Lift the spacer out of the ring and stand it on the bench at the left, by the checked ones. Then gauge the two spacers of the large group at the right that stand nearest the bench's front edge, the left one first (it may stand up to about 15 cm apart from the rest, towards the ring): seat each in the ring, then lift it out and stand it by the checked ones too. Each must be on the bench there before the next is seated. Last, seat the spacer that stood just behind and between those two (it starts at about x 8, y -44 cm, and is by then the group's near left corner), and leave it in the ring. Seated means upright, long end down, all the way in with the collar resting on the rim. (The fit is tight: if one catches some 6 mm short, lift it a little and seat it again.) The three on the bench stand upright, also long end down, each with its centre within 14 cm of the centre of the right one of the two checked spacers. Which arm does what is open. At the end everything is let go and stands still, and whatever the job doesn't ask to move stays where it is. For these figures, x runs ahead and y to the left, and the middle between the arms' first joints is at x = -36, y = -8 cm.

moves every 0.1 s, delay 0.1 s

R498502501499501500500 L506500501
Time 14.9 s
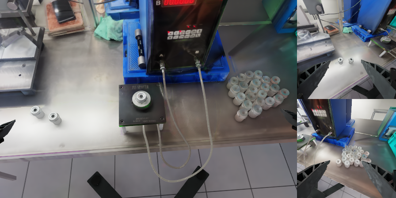C561 R598631317467558575592500540082e613597191 L400631308529559575593500464083e393606185

R497504502498501499500 L512501503498500501500
R494505502497500499500 L516501503
R494505503497501500500 L517500504498502501500
R495504503 L513501502
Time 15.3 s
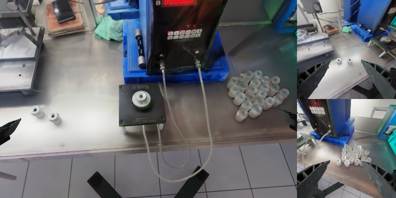C561 R597633318470561574593501538082e614597193 L405632310528562574594500465083e392606186

R495504502498500499500 L513501503
R495505502497501499500 L514501503498500501500
R493505503497501499500 L516501503e494492507
R493505503497501499500 L517500504498502501500e494490507
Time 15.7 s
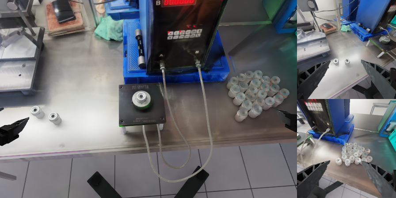C561 R596635319472564572593501536082e615596194 L410632311528563573594499465083e391606188

R494504503 L514502502498501501500
R494504503498500500500 L514501503498501501500
R494505503497501500500 L515501503
R494505503497501499500 L516500503498501502500
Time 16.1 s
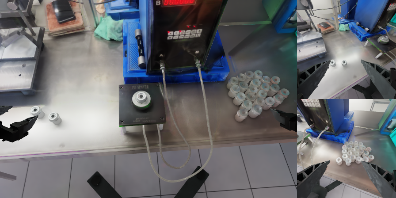C561 R594637320474567570594501534082e616596196 L415632313528565571593499464083e389603191

R494505503 L516501503498501502500e494489509
R494504503498500500500e503492506 L515500503e494487508
R494504503497501500462e504491507 L513502502498501501500
R495506502497501498462 L515502502497501501500
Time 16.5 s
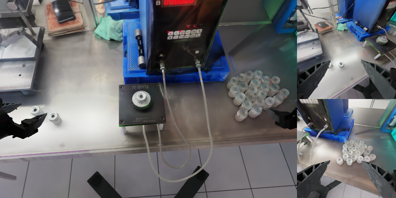C561 R593639321475569568595502532069e617595199 L420633314527567569593500464083e387600195

R494507502497500499476 L517501503498502501500
R493506502497500500494 L516501503498502501500
R495506502497501499500 L513501502
R495505502497501499500 L514501503499501501462
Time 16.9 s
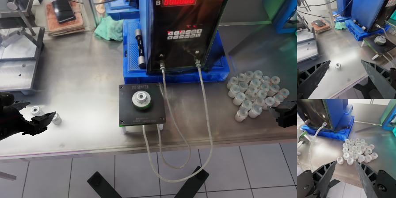C561 R591642322478572566595501531044e618593202 L426633315527570567593500463083e385598199

R493505503497501499500e504492508 L515501503498501501462e495489514
R494505503e504491509 L517501503498501502476e495488515
R494507502497500499500 L516501503498501502494
R495506501497501500500 L515501502
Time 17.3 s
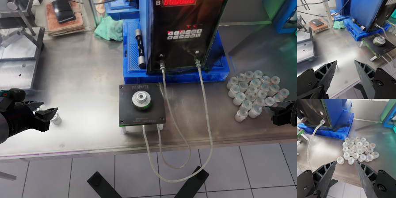C561 R589643322480574564596501529044e619592204 L430633317526572565593500463045e383595204

R495504503497501499500 L514501502498501501500
R495506502497501499500 L515501503
R493506503497500499500 L516501503498502501500
R494505503497500499500 L516502503
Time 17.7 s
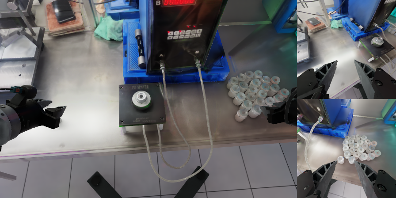C561 R588646323482577561596501527044e620591208 L437634318526574562593500462045e382592210

R495504503498501500500e503492509 L513501503499501501500
R496505503498501500500e502492509 L513501502498501502500
R496508501497501499500 L515501502
R495507502496501499500 L517501503498501501500
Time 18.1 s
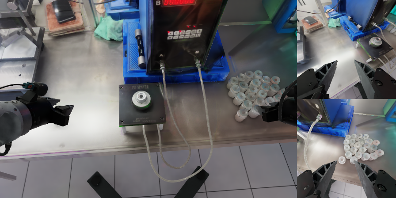C561 R586648324484579559597501525044e621589212 L442634320525575561592500462045e381589217

R495506502497501499500 L516502503
R496505503498501499500 L513501503498501501500
R496506502497501499500 L513502502
R496506502497501499500 L514501504498501501500
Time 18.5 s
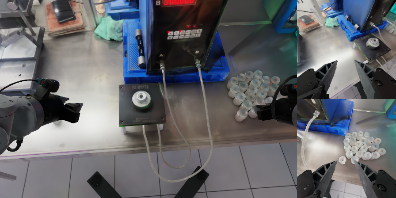C561 R585650325486582556597501523044e621589216 L447634321525577559592500462045e381586224

R496506502497501500500 L515502503498501502500
R496506502497501500500 L515501504498501502500
R497506502 L514501502
R497506501498500499500 L513501503499501501500
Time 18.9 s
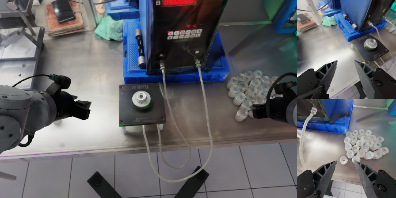C561 R583651326487583554598501522044e622589219 L452635322524579556592500461045e382582230

R498506501497501499500 L514501503498501501500
R497505501497501499500 L515501503
R497505502 L515501504498500501500
R498505501498500500500 L513501503e507486517
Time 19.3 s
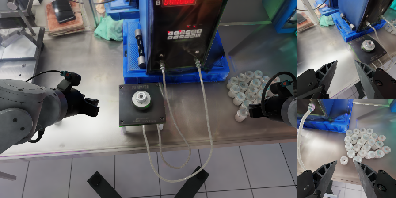C561 R582653326489585551598500521044e622589222 L458636324523581554592500461045e384578238

R499505501 L513500504499501501500
R499504501498501499500 L513500503498501502500
R498505501 L515501504
R497504501498501500500 L515501504499501501500
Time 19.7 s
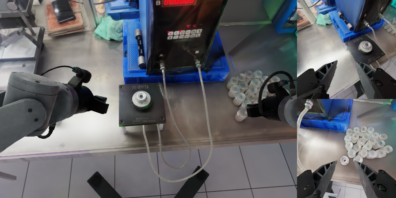C561 R582654327490586550598500520044e622588224 L463636325522582552592500460045e387574244

R499504501 L513501503
R499503501 L513501503498501501500
R499504500499500499500 L514501503
R499504501 L515500504498500501500
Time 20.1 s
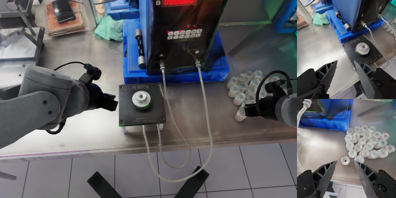C561 R581655327491587549598500519044e622588226 L468636326522584550591500460045e390571250

R498504501 L515501503498500501500
R499504501 L513501503499501501500
R500503500 L513501503499501501500
R500503500 L514501504498501501500
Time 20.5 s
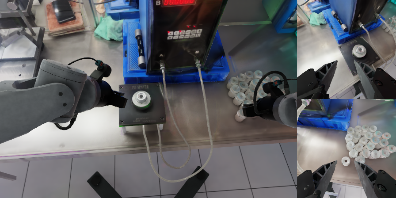C561 R580657327491587548598500519044e622588227 L474636328521585547591500460045e395568257

R500503501 L516501503
R499504501 L515501503498500501500
R500503500 L513501503
R500503500 L513501504
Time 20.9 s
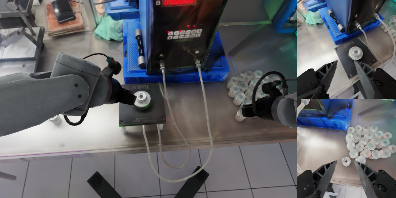C561 R580657328491587548598500519044e622588227 L479637330521587545591500459045e399566262

R500503500 L513502503
R500503500 L513502502
R500502500 L512501502
R500502501 L510501502
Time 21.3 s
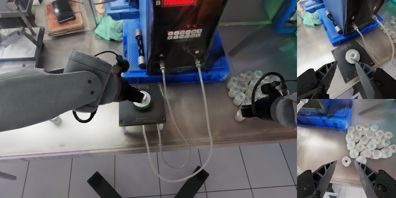C561 R580658328491587548598500519044e622589228 L484637331521587545591500459045e403565265

R500502501 L506501501
R500502500 L506501501
R500502500 L507502501e508494505
R500502500 L508502501e509494505
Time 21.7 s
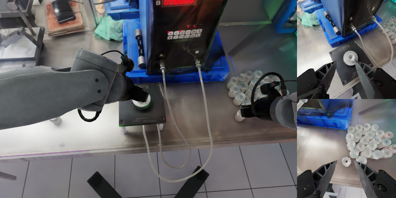C561 R580659328491587548598500519044e622589228 L487638331521587545591499459045e405564268

R500502500 L506502502
R500502501 L506501502
L504501500
L504502500
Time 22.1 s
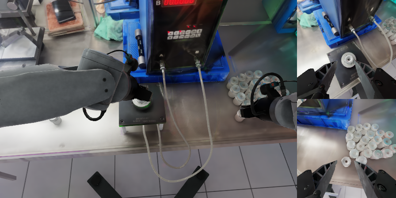C561 R580659328491587548598500519044e622589228 L488638332521587545591500459045e407563269

R499502500 L504502501
R499502500 L505502501
R499502500 L505502501
L504502500
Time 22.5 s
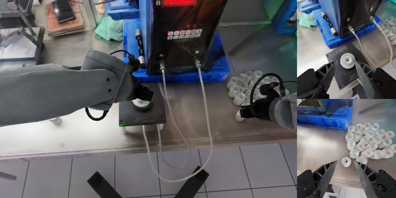C561 R580660328491587548598500519044e622589228 L490639333521587545591500459045e408563270

R500502500 L503503500
R500503500 L503503500
R500503500 L504504501
R500503500 L503505501
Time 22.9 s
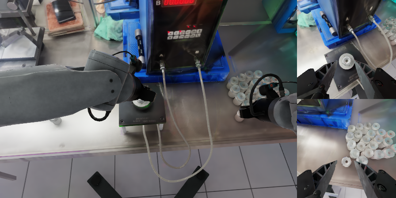C561 R580660328491587548598500519044e622589229 L491640333521587545591499459045e409563271

R500503500 L501505500
R500503500 L500505499
L501504499
L501502499
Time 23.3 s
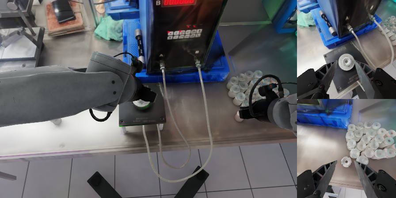C561 R580661328491587548598500519044e622589229 L491641333520587545591500459045e410564272

hold
hold
R500505500 L502506501
R501510501 L504510503
R501512500 L502513502
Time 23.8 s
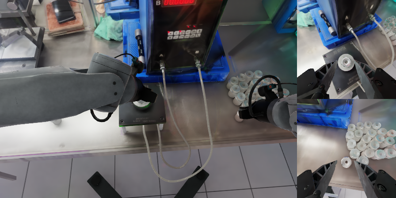C561 R580663328491587548598500519044e622589229 L492643334521587545591500459045e410564273

R501511500 L501512501
R500511499 L500512500
R500511499 L500511499
R500508499499500500491 L500509499500500501491
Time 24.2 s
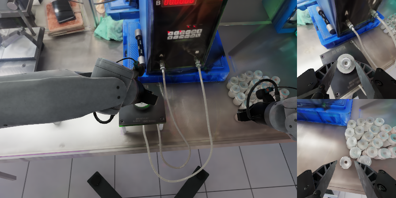C561 R580667328491587548598500519044e621589230 L492647334521587545591500459045e411566274

R500505500499500500491 L501506499500501501491e505495501
R499502500499500500472 L501503499500501500472e504493500
R499501500500500500476 L499500501500500500476
R500500500500500500483 L500500501500500500484
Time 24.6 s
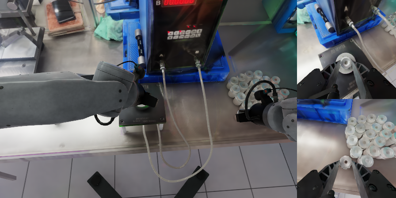C561 R580669328491587548598500519030e621589231 L492649334520587545591500459029e412565274

R500500499500500500483 L501500501500500500484
R500498499500500500483 L501497502500500500484
R500496499 L502495503
R500490499 L501490503
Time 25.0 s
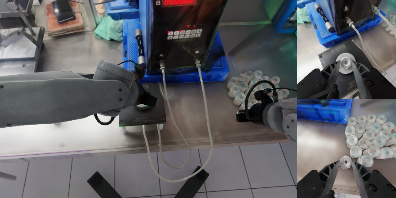C561 R580669328491588548598500519030e621589231 L492649334520587544591500459030e412564274

R500485500 L501486503
R500482501 L501483503
R500482500 L501482503
R500487501 L501488502
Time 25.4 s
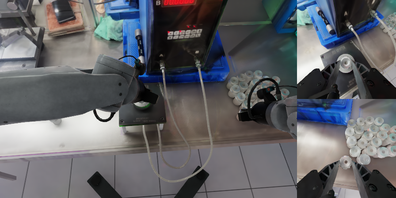C561 R580664327491588547598500519030e622589229 L493644334520587544591500458030e413562273

R500487502 L500489502
R499485501 L500487501
R499485502 L500488501
R500484502 L500489501
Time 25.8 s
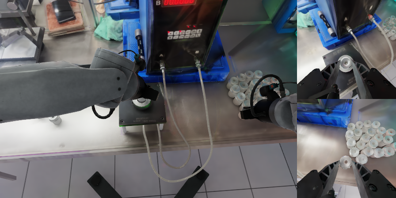C561 R580660327491588547598500519030e622589228 L493640334520587545591500458030e412561272

R500483501 L499489500
R500483502 L499489500
R500490502 L499493501
R500494502 L500497501
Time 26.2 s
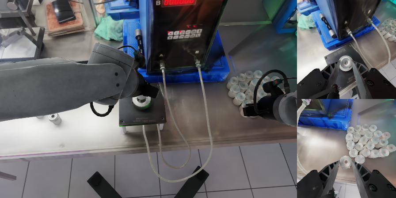C561 R580655327491588547598500519030e622588227 L493637334520587545591500459030e412559271

R500497501 L500498500
R500497501
R500497501 L500498501
R500497501
R499497501
hold
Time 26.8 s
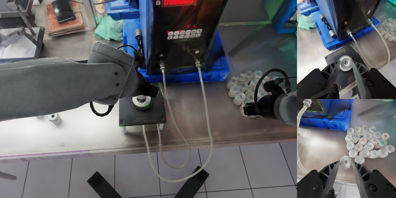C561 R580655327491588548598500518030e622588227 L493637334520587545591500459030e412559271

hold
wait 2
L487502508501498500490e495501496
L455509528502494499490e481504486
L412520543503488499490e466509474
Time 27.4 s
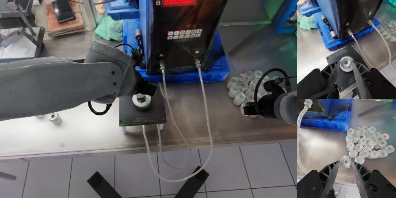C561 R580654327491587548598500519030e622588227 L486637339521586547592500460030e407561267

L378532541501485500490e457514464
L370541521498486501490e458518460
L385543502496487501490e466518463
L426533491496492500490e479513475
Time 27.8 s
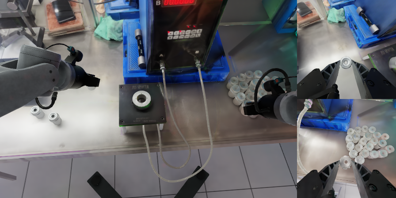C561 R580654327491587548598500519030e622588227 L438652347511586550597500477030e395565256

L469515493498496500490e492506489
L494503498
hold
hold
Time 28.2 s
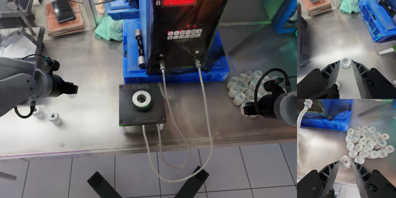C561 R580654327491587548598500519030e622588227 L430655345509587548598500481030e391568251

hold
R490488500
R479476500
R467466503
R461463503
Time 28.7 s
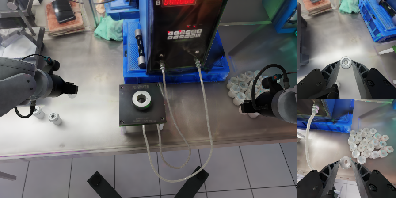C561 R573647326492588547599500517030e621588231 L431655345510587548598500481030e391568251

R461470504501497500490
R465478505500496500490
R467486505499496499490
R465488506500495499490
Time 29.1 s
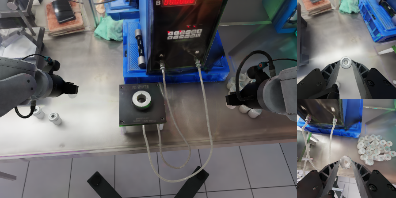C561 R561638327491588546598500520030e620586239 L431655345510587548598500481030e391568251

R464493506500495499490
R464497506500496500490
R463499506499496500490
R465500506499496499490
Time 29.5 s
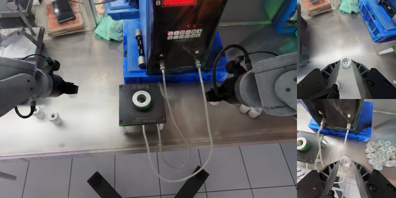C561 R547635328489589545597500525030e616584251 L431655345510587548598500481030e391567251

R465500507499496499490
R464501506498496499490
R464501506499496499490
R464501506499496499490
